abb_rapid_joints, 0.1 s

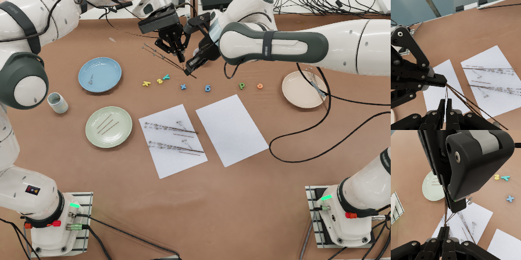R joints 30 4 21 -115 31 141 -15, 380 32 347, -1 55 -83, 71 -58 -40, 3. L joints -16 24 -23 -82 -24 93 149, 427 54 359, -49 -31 -81, -2 94 -35, 7. Camera -238 22 1154, 44 -1 -90, -3 -100 -1
T_ROB_R: MoveAbsJ [29.6,3.9,21.3,-114.7,30.8,140.7,-15.2], vmax, fine, tool0;
T_ROB_R: g_MoveTo 3.5;
T_ROB_L: MoveAbsJ [-15.9,23.7,-23.1,-81.7,-24.1,93.0,148.9], vmax, fine, tool0;
T_ROB_L: g_MoveTo 6.8;

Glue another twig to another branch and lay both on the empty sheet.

T_ROB_R: MoveAbsJ [27.8,3.5,21.1,-116.2,41.9,138.9,-20.8], vmax, fine, tool0;
T_ROB_R: g_MoveTo 0.0;
T_ROB_L: g_MoveTo 0.0;
